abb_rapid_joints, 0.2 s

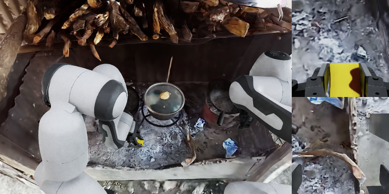R joints 0 -39 0 -153 0 112 45, 328 -306 452, -3 -1 -100, -100 -1 3, 85. L joints -27 19 8 -152 -96 144 123, 333 124 145, 0 -58 -82, -100 7 -5, 34. Camera -123 55 1099, 64 5 -76, 8 -100 0
T_ROB_R: MoveAbsJ [-0.3,-39.4,0.5,-153.4,-0.5,112.0,44.7], vmax, fine, tool0;
T_ROB_R: g_MoveTo 85.0;
T_ROB_L: MoveAbsJ [-27.0,18.9,8.2,-152.0,-96.1,144.3,123.4], vmax, fine, tool0;
T_ROB_L: g_MoveTo 33.8;

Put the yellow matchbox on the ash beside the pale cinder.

T_ROB_L: MoveAbsJ [-26.3,30.4,7.1,-145.4,-103.9,142.4,131.1], vmax, fine, tool0;
T_ROB_L: g_MoveTo 33.9;
